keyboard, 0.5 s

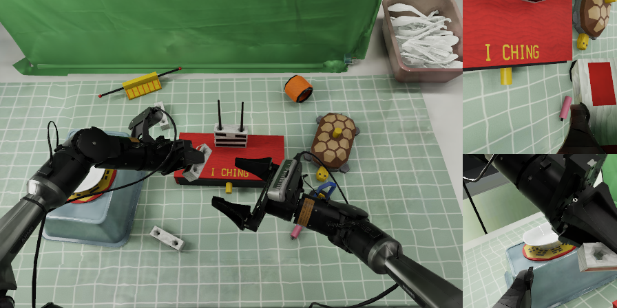R -11 597 242, -92 7 39, 40 27 88, 99. L -88 633 311, 69 67 27, 71 -71 -4, 26. Camera 848, -1 89 45, 100 2 0

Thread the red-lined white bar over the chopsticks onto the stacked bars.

L> d11 r12 s25 k1 e1 l4 x26
